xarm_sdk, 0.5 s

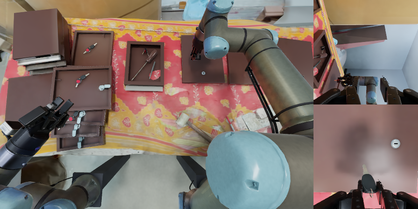R 725 -232 90, 1 0 -100, -100 2 -1, 26. L 400 269 332, 81 -58 -3, 3 -2 100, 40. Camera 325 -34 730, 19 0 -98, 2 -100 0
right.set_servo_cartesian([725.2, -231.8, 89.8, -179.6, 0.3, -91.0])
right.set_gripper_position(251)
left.set_servo_cartesian([399.9, 268.8, 331.7, 91.8, 0.0, 54.5])
left.set_gripper_position(389)

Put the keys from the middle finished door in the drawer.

right.set_servo_cartesian([661.2, 17.7, 100.3, -179.8, 0.4, -90.8])
right.set_gripper_position(0)
left.set_servo_cartesian([399.9, 268.8, 331.9, 91.8, -0.1, 54.5])
left.set_gripper_position(391)
